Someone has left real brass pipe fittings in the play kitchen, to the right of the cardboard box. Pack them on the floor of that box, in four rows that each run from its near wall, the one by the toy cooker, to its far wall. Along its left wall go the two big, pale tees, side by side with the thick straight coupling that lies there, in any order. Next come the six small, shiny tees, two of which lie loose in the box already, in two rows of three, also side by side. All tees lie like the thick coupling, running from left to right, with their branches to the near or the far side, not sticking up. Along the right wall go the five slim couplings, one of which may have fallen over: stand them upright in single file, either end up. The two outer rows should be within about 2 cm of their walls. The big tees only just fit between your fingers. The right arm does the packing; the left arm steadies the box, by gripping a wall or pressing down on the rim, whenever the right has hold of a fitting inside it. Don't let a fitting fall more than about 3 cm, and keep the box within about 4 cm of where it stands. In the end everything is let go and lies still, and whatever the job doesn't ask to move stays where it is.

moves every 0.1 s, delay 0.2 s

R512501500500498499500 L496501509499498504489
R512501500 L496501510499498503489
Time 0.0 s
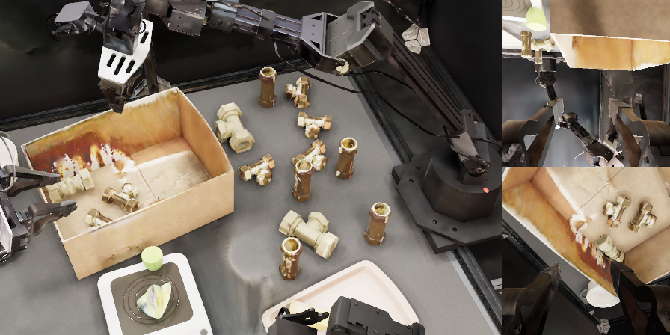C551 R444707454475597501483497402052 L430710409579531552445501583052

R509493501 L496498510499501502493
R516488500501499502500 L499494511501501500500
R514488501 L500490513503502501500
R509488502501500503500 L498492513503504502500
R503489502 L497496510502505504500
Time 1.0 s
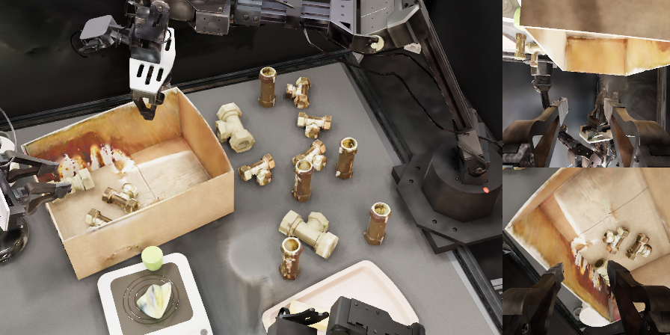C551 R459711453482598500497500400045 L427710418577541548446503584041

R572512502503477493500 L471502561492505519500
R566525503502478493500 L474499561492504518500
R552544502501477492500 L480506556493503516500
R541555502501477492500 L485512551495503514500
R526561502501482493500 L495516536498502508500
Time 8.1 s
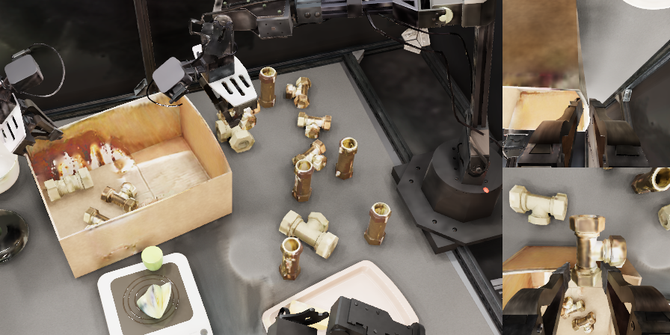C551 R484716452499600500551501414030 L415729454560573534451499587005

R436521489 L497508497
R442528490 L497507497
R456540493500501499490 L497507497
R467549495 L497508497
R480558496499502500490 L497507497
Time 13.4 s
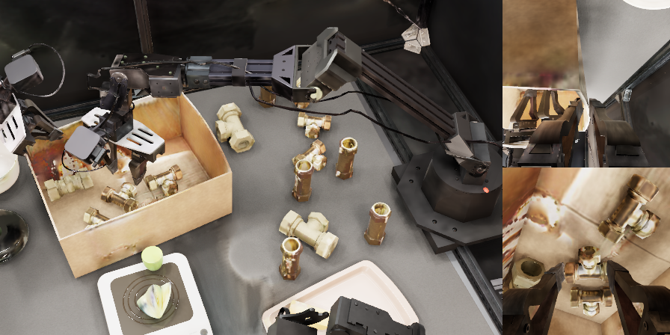C551 R443746442492598483587499450044 L415729454560573534451499587005

L497506498
L497507498
R501510500 L497507498
R503519499 L497507498
R502527499 L497506498
R500529499 L497506498
R500520500 L497506498
R502513500 L497507498
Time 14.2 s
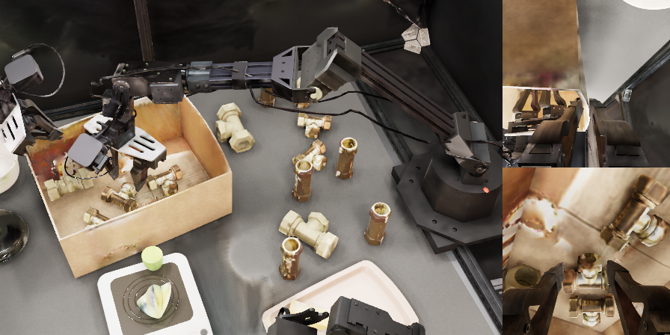C551 R442753442491598484587500451044 L415729454560573534451499587005

R502506500 L497507498
R503505500 L497506498
R502505500 L497506498
R503505500 L497506498
R502504500 L497507498
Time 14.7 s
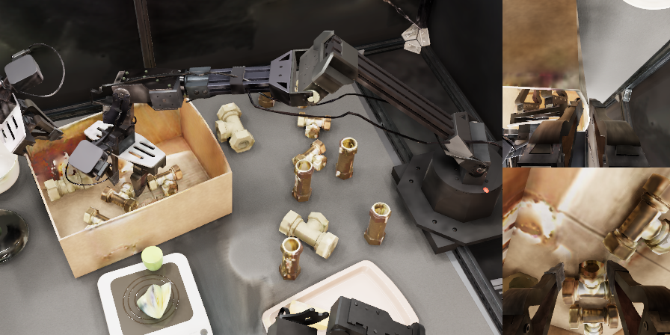C551 R442754442491598483587499451044 L415729454560573534451499587005

R501503500 L497507498
R500500500500500500460 L497506498
R500500500500500500460 L497506498
R500499500500500500469 L497506498
R500500500500500500483 L497507498
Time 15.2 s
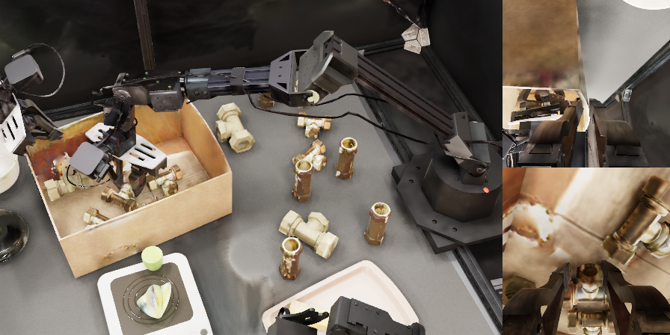C551 R442755442492598483587499451018 L415729454560573534451499587005

R500499500500500501483 L497507498
R500500500500500500483 L497507498
L497506498
R500498500 L497506498
R499491500 L497506498
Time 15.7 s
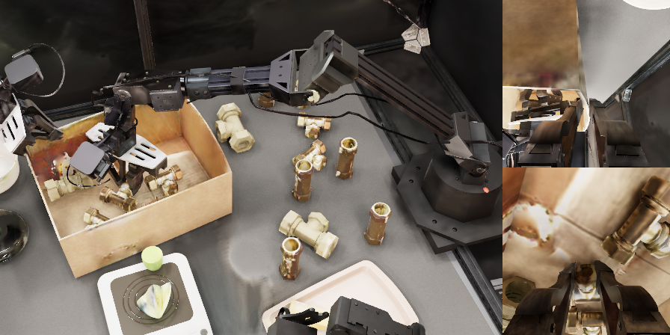C551 R443755442491598483587499450018 L415729454560573534451499587005

R500484500 L497507498
R499474499 L497507498
R497465500 L497506498
R496465500 L497506498
R495466500500501504490 L497506498
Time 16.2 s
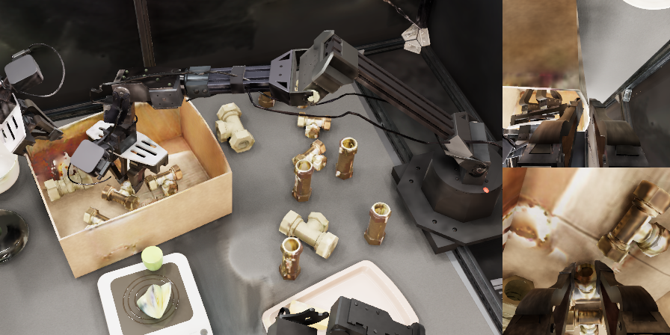C551 R444751442495598483587496451018 L415729454560573534451499587005

R494472500500501504490 L497507498
R494476499500501504490 L497507498
R495480500500501504490 L497506498
R496483500500501503490 L497506498
R496483500500501503490 L497506498
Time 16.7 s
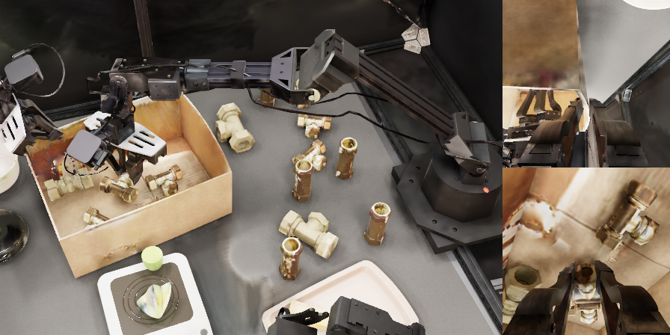C551 R444748443495598483587496451018 L415729454560573534451499587005

R496483500500501503490 L497507498
R496486500500500503490 L497507498
R497490500 L497506498
R498495499 L497506498
L497506498
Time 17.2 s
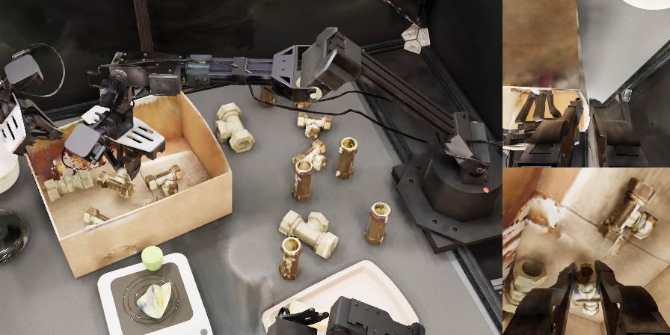C551 R443744443492598483587499450018 L415729454560573534451499587005

L497507498
L497507498
L497506498
R509501497501491500490 L497506498
R518501494501481500490 L497506498
R526501491502470499490 L497507498
R529502489502463498490 L497507498
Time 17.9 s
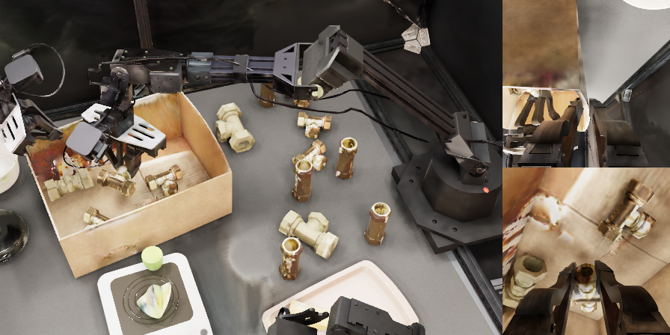C551 R445743443493598483591500459018 L415729454560573534451499587005

R530506487501460498490 L497506498
R531509487500459498490 L497506498
R531511489499459498490 L497506498
R531513490498459497490 L497507498
R527520492498470497490 L497507498
